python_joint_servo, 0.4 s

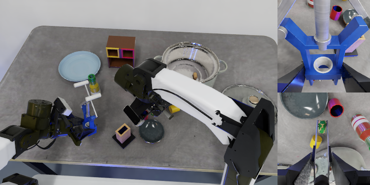R joints 50 104 94 -76 27 -79, 292 -81 153, 34 -24 -91, 75 66 10, 27. L joints -13 55 23 -16 32 18, 224 154 90, 41 -65 -63, -74 -65 19, 46. Camera -78 -30 726, 58 2 -81, 5 -100 1
right.servo_j([0.864, 1.819, 1.648, -1.332, 0.466, -1.383])
right.gripper.move(0.027)
left.servo_j([-0.224, 0.961, 0.406, -0.272, 0.564, 0.320])
left.gripper.move(0.046)

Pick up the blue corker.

right.servo_j([0.929, 1.857, 1.637, -1.382, 0.470, -1.249])
right.gripper.move(0.000)
left.servo_j([-0.181, 0.875, 0.295, -0.088, 0.652, 0.379])
left.gripper.move(0.000)
